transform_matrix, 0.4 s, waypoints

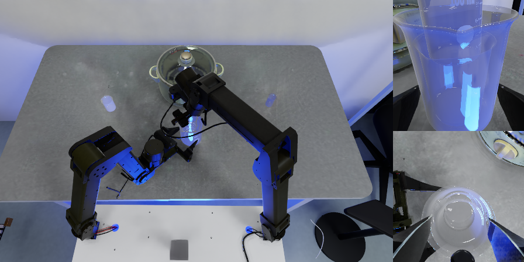R 359 -29 154, 25 20 -95, 61 -79 -1, 59. L 339 -17 47, 71 -67 -22, -68 -73 -1, 85. Camera -90 -47 859, 48 -1 -87, 1 -100 1
right matrix: 0.754 0.609 0.246 0.359 0.577 -0.793 0.196 -0.029 0.314 -0.006 -0.949 0.154; gripper: 0.059
left matrix: 0.154 -0.684 0.713 0.339 -0.152 -0.730 -0.667 -0.017 0.976 -0.006 -0.216 0.047; gripper: 0.085

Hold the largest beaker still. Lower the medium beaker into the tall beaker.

right matrix: 0.767 0.607 0.208 0.361 0.585 -0.795 0.161 -0.028 0.263 -0.002 -0.965 0.128; gripper: 0.049
left gripper: 0.077
